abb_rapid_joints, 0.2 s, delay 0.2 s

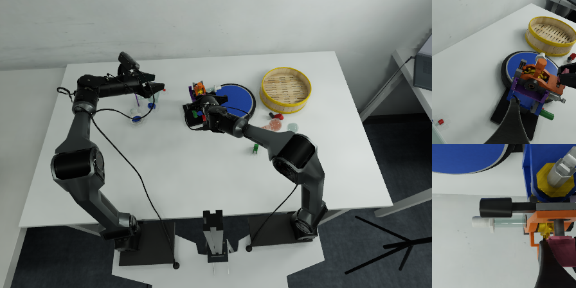R joints 45 112 -84 -68 29 -95, 447 19 180, 83 21 -51, -23 97 2, 22. L joints 8 102 -86 -66 64 81, 452 176 266, 47 -75 -46, -80 -58 13, 54. Camera -144 -4 924, 46 -1 -89, -6 -100 -1
T_ROB_R: MoveAbsJ [44.6,111.8,-83.8,-67.8,29.3,-95.0], vmax, fine, tool0;
T_ROB_R: g_MoveTo 21.5;
T_ROB_L: MoveAbsJ [8.5,101.5,-86.3,-65.7,63.5,81.0], vmax, fine, tool0;
T_ROB_L: g_MoveTo 54.4;

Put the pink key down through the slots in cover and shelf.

T_ROB_R: MoveAbsJ [44.4,111.9,-83.2,-68.7,29.0,-93.9], vmax, fine, tool0;
T_ROB_R: g_MoveTo 6.6;
T_ROB_L: g_MoveTo 55.1;
